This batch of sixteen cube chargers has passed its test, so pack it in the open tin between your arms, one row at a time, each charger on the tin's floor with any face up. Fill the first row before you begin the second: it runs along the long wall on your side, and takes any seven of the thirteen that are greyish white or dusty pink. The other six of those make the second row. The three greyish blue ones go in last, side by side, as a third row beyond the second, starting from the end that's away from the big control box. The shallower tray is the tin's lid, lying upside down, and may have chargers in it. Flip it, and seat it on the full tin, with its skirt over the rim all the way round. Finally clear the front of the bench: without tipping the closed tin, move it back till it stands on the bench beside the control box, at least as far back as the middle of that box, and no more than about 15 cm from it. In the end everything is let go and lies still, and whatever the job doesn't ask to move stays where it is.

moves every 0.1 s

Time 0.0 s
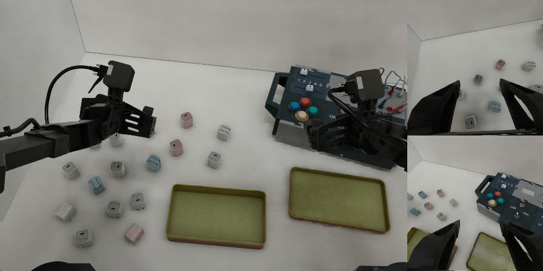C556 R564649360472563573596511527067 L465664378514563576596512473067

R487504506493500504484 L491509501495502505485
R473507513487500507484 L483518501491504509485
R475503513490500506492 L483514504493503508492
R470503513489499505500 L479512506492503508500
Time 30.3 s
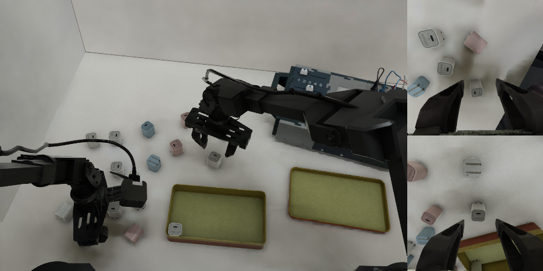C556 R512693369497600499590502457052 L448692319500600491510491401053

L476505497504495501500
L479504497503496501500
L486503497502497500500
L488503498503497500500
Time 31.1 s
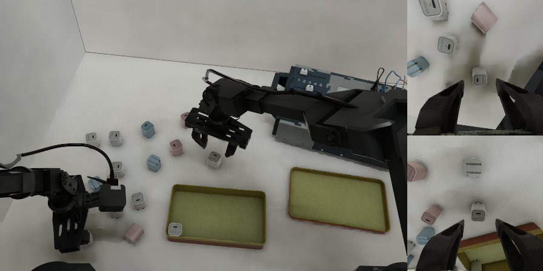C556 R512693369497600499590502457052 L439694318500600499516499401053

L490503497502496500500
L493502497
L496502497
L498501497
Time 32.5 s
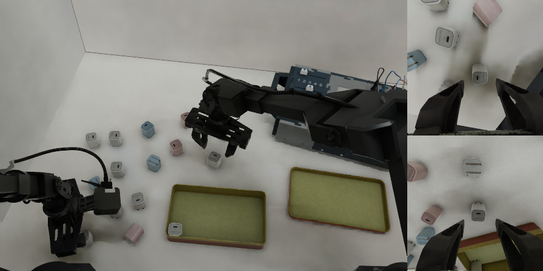C556 R512693369497600499590502457052 L437696318500600501519501402052

L500521499500500500495
L501517499500500500493
L501512499500500500495
L501507499
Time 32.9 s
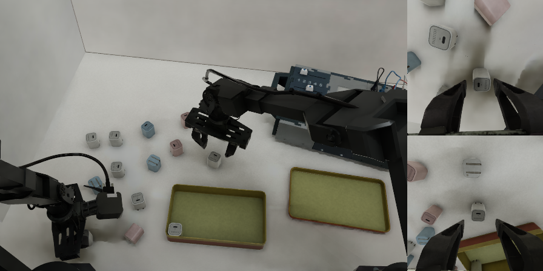C556 R512693369497600499590502457052 L437702318500600502519502402044

L501504498
L501502498
hold
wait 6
L500500500500500500494
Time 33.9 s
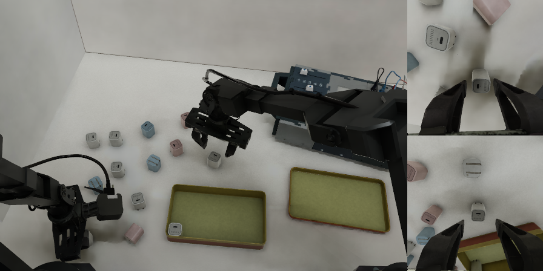C556 R512693369497600499590502457052 L437702318500600502519502402043

L500500500500500500494
hold
hold
hold
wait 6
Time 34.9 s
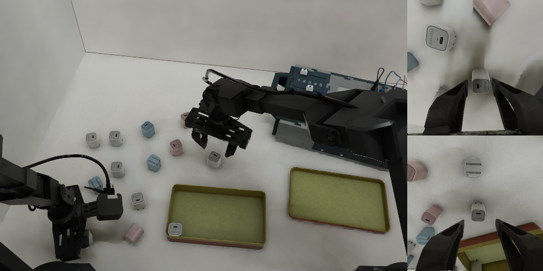C556 R512693369497600499590502457052 L437702318500600502519502402039

L500500500500500500476
L500500500500500500476
L500500500500500500487
L500500500500500500487
L500500500500500500487
L500499500
L500498500
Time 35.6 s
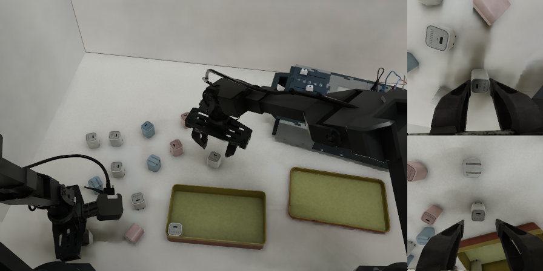C556 R512693369497600499590502457052 L437702317500600501519501402029

L500486500
L500474501
L504466502498502500490
L508465503495504500490
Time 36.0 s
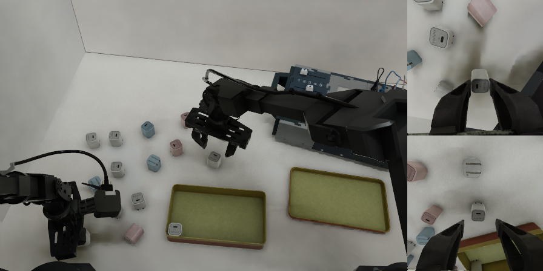C556 R512693369497600499590502457052 L438694316500600498518498402029

L520472508494506500490
L530480510493506500490
L538487511494506500490
L541492511494505500490
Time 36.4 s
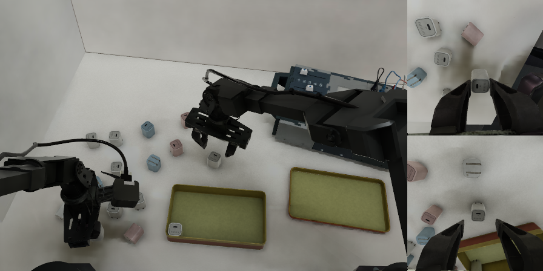C556 R512693369497600499590502457052 L448688317499599488511489401029

L534495510496504500490
L534496510496504499490
L537496511496503499490
L534496510496503499490
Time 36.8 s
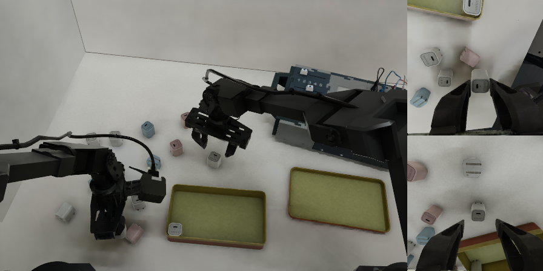C556 R512693369497600499590502457052 L460688319499598482505482402029

L536497510496504499490
L539497511495503499490
L536497510496503499490
L537497510496503499490
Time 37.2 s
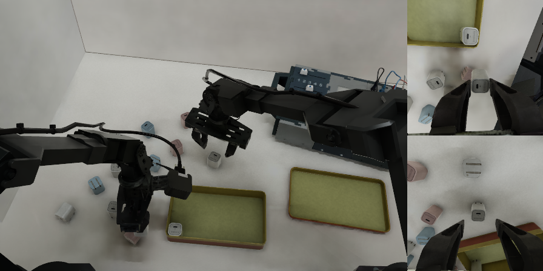C556 R512693369497600499590502457052 L471688320498597475501475403029

L540498510496504499490
L536497510497503498490
L534498509497503498490
L531498510497502499490
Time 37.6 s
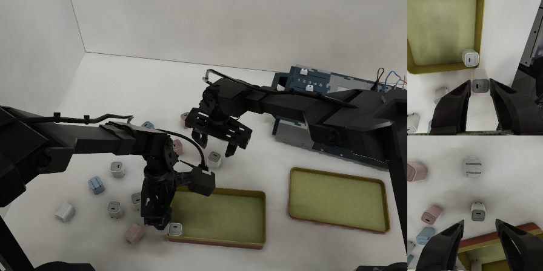C556 R512693369497600499590502457052 L482689322497595469496469405029

L530498508497502499490
L527497508498502498490
L520497508
L516497507499501499490
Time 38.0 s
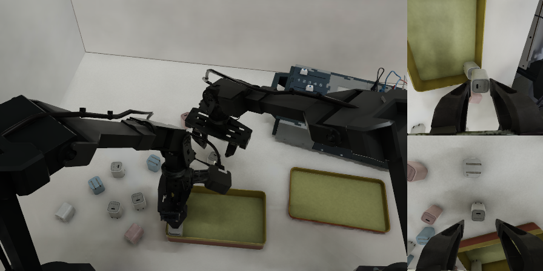C556 R512693369497600499590502457052 L489689323496594465494465407029

L515496506499502499490
L516496507
L515496507499501498490
L514496506
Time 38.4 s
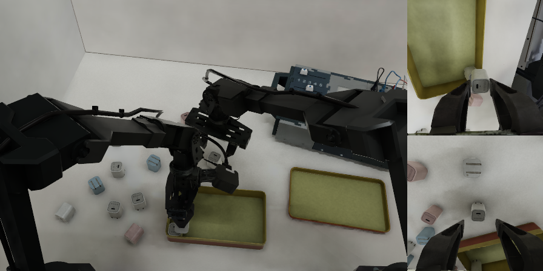C556 R512693369497600499590502457052 L492690323495593462493462408029

L514496506499501498490
L514495506
L511495506
L508494506
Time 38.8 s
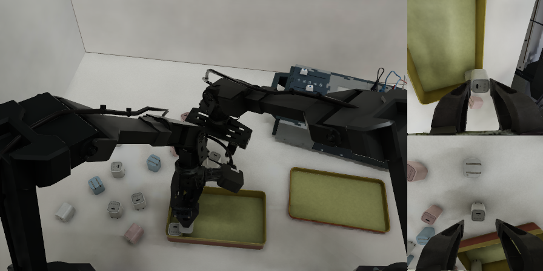C556 R512693369497600499590502457052 L494690323495592461492461409029

L507494506
L506495505
L506495506
L506495506
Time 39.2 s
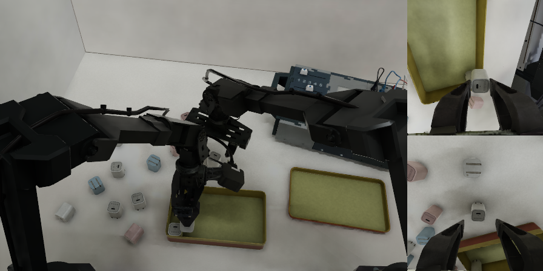C556 R512693369497600499590502457052 L495690324495592461491461408029

L505495504
L503497502
L501497501
L501497502
L501497502
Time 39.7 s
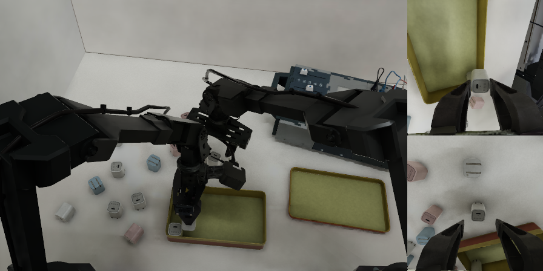C556 R512693369497600499590502457052 L496689324496592462491461408029

L501498501
hold
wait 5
L501504500
L502508499500501500490
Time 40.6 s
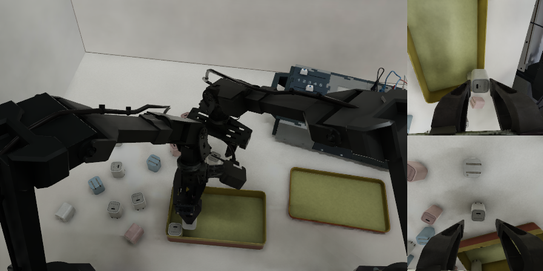C556 R512693369497600499590502457052 L496689325497593463491462408029

L501517499
L500525499
L497528499
L496527499
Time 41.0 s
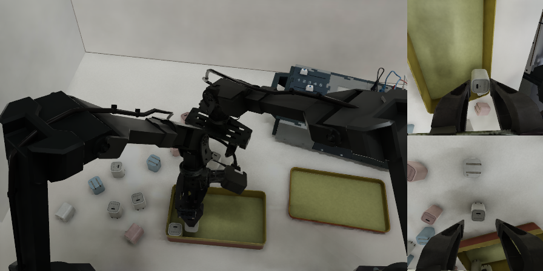C556 R512693369497600499590502457052 L497695325497593463489463408029

L489520500
L482514500
L483510497497499502490
L488508495497498502490
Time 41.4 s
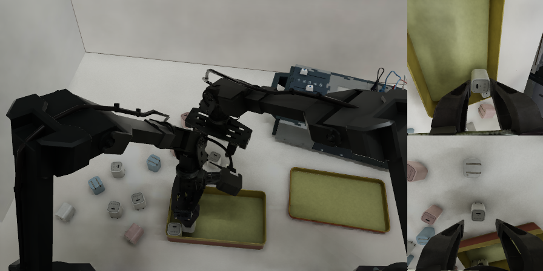C556 R512693369497600499590502457052 L495698326498593464488464408029

L492507494497499502490
L493507494497499502490
L493507494498499502490
L493508494497499502490
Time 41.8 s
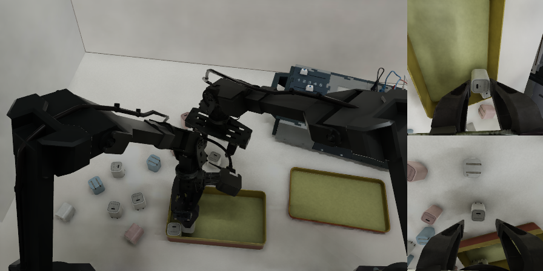C556 R512693369497600499590502457052 L495699326498593464488464407029

L493508494497499502490
L494507494497499502490
L495506494498499502514
L495506494498499502512
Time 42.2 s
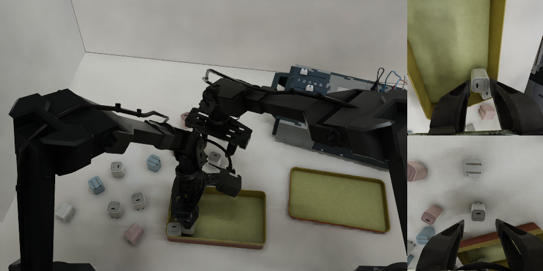C556 R512693369497600499590502457052 L495699326498593464488464408035

L496501492498499502508
L498497489497499502500
R498508499499503500500 L498497483497499502507
R497516499499505500500 L497498479498499502507
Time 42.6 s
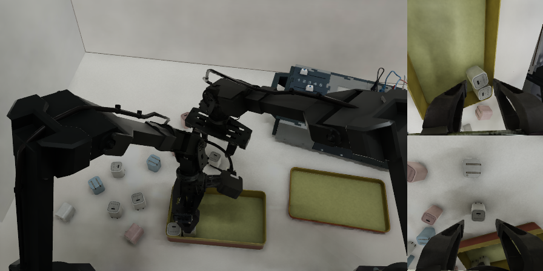C556 R512693369497600499589503455052 L495698324497593463489463408044

R499524500499505500495 L495501480499500501511
R500527501500502500495 L493502483499500501507
R500523500500501500493 L493502490
R501518499499501499495 L492502495
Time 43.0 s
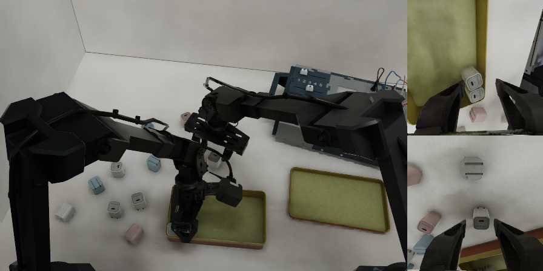C556 R511699370496600500588504453045 L495698320497593463489463408052

R502512498499501499495 L493502497499499501509
R502509498 L493501498498499502509
R501507499 L495486499498499501505
R502507498 L495471499
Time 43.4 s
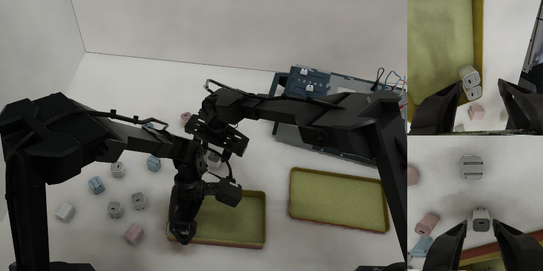C556 R511701370496600500588504453042 L494695319496592462488462408061

R502507498 L496474501
R501507498 L488487511502497501500
R502506498 L481498518504495502500
R501503500 L483501516504495501500
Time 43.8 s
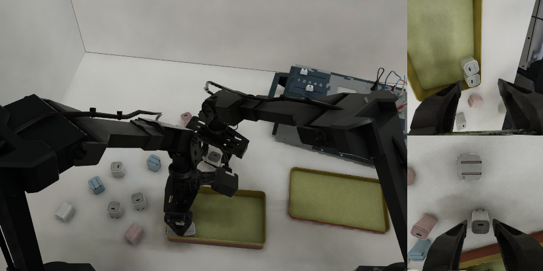C556 R512702369496600499588503452042 L492690323497594465490465407061

R500501500500500500493 L483502514503496501491
R501500500500500500493 L483503511501496501491
R501500500 L482503509500497502495
L483503508500497502500
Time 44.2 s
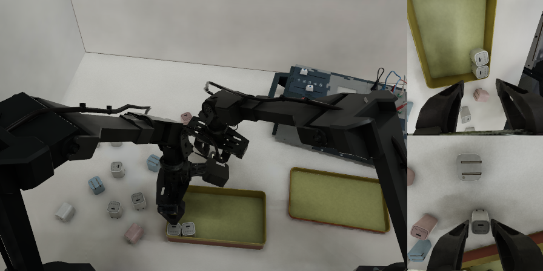C556 R512702369496600499588503452035 L487690328498595468493468406053

L486503506
L487503505500498501500
L489503505
L489503505500498501500
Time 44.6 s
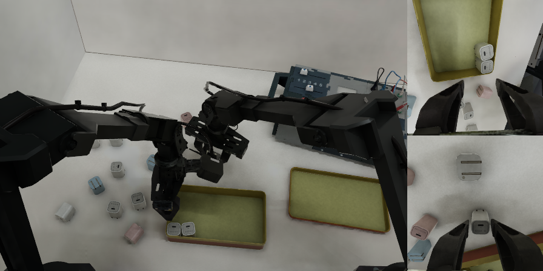C556 R512702369496600499588503452035 L485690330498595469494469405053

L489503505
L490503504
L493503502
L494503500
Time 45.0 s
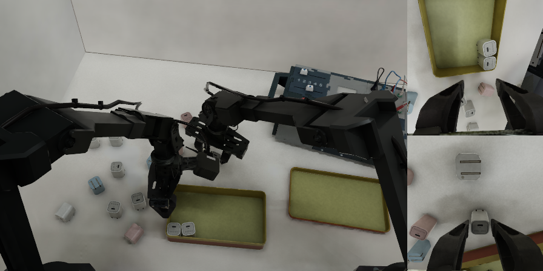C556 R512702369497600499588503452035 L483690331498595469495469405053

L496502500
L496503500
L495503499
L496502500
L497502499
L498502498
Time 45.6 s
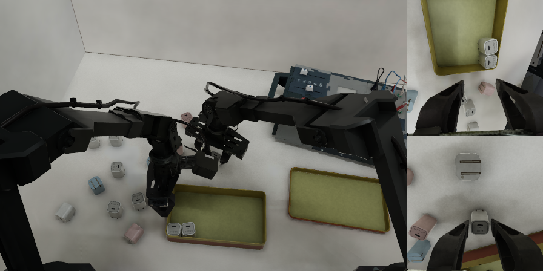C556 R512702369497600499588503452035 L482690332498595469495469405053

L499502498
L499502498
L499501498
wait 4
R500500501500500500479 L489500511503498500500
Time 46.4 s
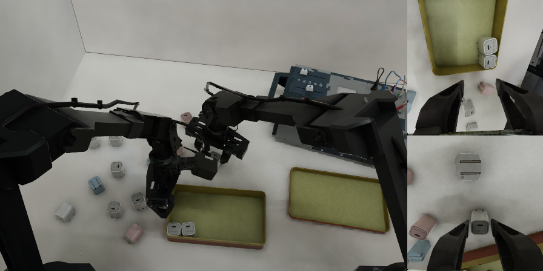C556 R512702369497600499588503452032 L482691331497595469496469405053

R500500500500500500479 L479501521504497500500
R500500500500500500486 L475501526505497500500
R500500500500500500486 L475500529505496500500
R500499500500500500486 L475499532506497500500
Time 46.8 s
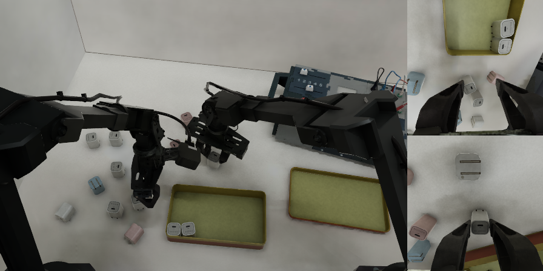C556 R512702369497600499588503452029 L473692339498596473500473404053

L477499531506497500500
R500489500 L477499532506497500500
R500480500 L476498534507497500500
R499475501 L477498532506497500500
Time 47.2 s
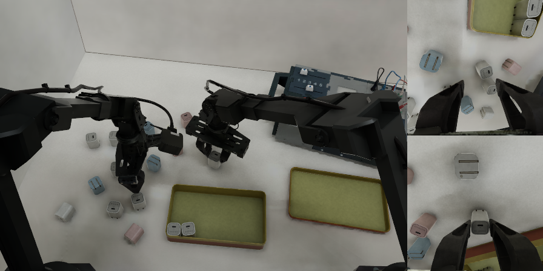C556 R512700369497600498588501452029 L464692348499597478503478403053

R499471501500493502490 L476498532506497500500
R499469499499487503490 L475498535507496500500
R499470500499487504490 L476498533507496500500
R502476497499487504490 L475498533506497500500
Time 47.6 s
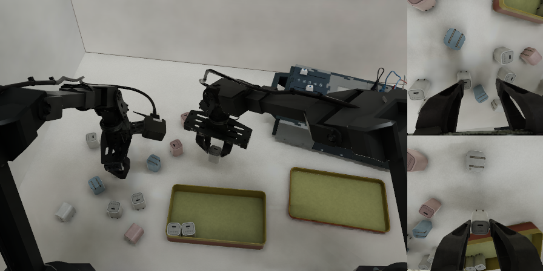C556 R512692367495600496594503465029 L455692357499599483508483402053

R505482494499485505490 L474498535506497500500
R506487493499486504490 L475497533506497500500
R506490492499487504490 L474497533507496501500
R507493488499486504490 L474497535507496501500
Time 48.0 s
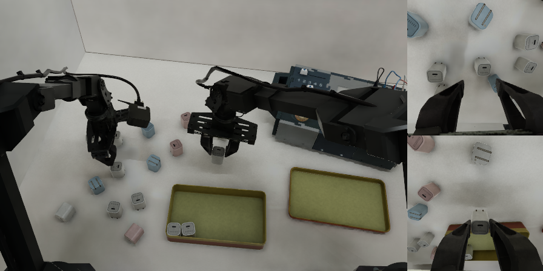C556 R514688364492599492598506483029 L446692366500599488512488401053

R507493489499487504490 L476497534507497500500
R506494489499486505490 L474499534507497500500
R507495488499485505490 L472501536507497501500
R507496489499487504490 L474501534507496501500
